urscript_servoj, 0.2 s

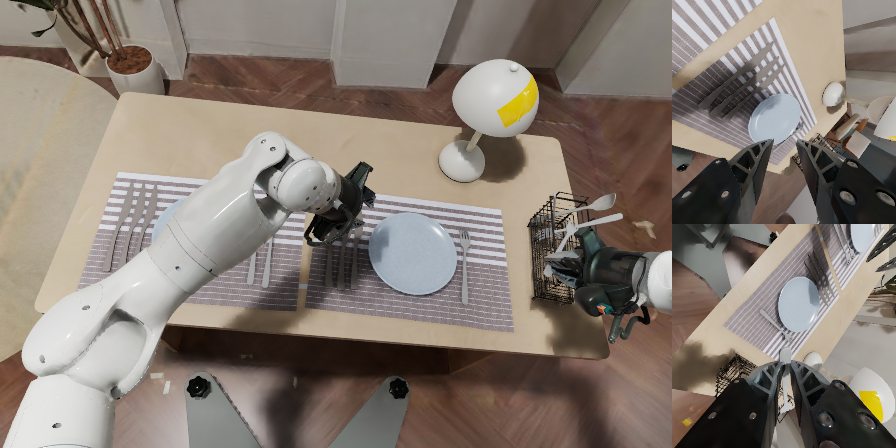R joints 2 3 -3 -98 -6 -34 54, 428 -410 225, 46 26 -85, 65 56 52, 13. L joints 27 -76 -33 -72 -160 -2 69, 531 -101 185, 23 -57 -79, 66 -50 56, 28. Camera 148 9 849, 48 -7 -88, 1 -100 9
servoj([0.0414, 0.0594, -0.0495, -1.7119, -0.0992, -0.5862, 0.9478]) # right
rq_move(217) # right
servoj([0.4724, -1.3253, -0.5840, -1.2629, -2.7989, -0.0341, 1.2021]) # left
rq_move(172) # left

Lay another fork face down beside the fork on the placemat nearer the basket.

servoj([-0.0131, 0.0608, -0.1146, -1.7233, -0.3291, -0.6835, 0.7253]) # right
rq_move(255) # right
servoj([0.5083, -1.3764, -0.6608, -1.2346, -2.7984, -0.0935, 1.1958]) # left
rq_move(171) # left
